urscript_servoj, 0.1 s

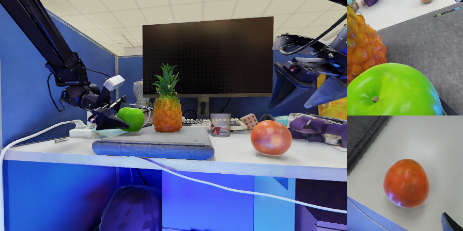R joints 10 47 29 -23 -8 -6, 268 -239 114, 69 24 -68, 31 -95 -2, 87. L joints -5 127 91 -37 66 97, 440 113 78, 4 -92 -39, -93 12 -36, 80. Camera -30 -18 99, 100 1 -2, 1 -100 0
servoj([0.1672, 0.8221, 0.5104, -0.4077, -0.1381, -0.1005]) # right
rq_move(3) # right
servoj([-0.0919, 2.2218, 1.5827, -0.6422, 1.1466, 1.6914]) # left
rq_move(22) # left

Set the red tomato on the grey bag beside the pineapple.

servoj([0.1425, 0.8324, 0.4836, -0.3664, -0.1321, -0.1179]) # right
rq_move(0) # right
servoj([-0.0895, 2.2328, 1.5784, -0.6377, 1.1728, 1.6980]) # left
rq_move(75) # left
